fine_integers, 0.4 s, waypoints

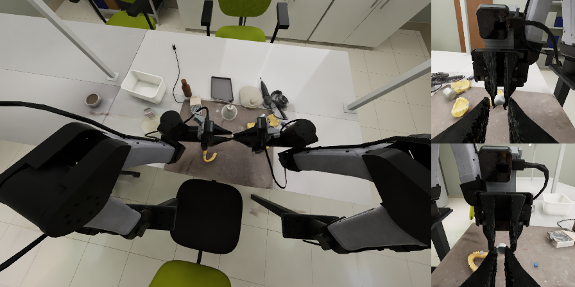R 299 -10 126, 0 100 -1, 100 0 -3, 10. L 301 17 129, -1 -100 -1, -100 1 2, 21. Camera 157 47 528, 28 3 -96, 5 -100 -2
29938,-954,12606,-12232,-11958,-11865,1022,30093,1664,12894,12183,-12057,11836,2139

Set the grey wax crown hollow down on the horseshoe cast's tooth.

29931,-948,12610,-12237,-11965,-11862,754,30089,1665,12824,12219,-12037,11792,1213
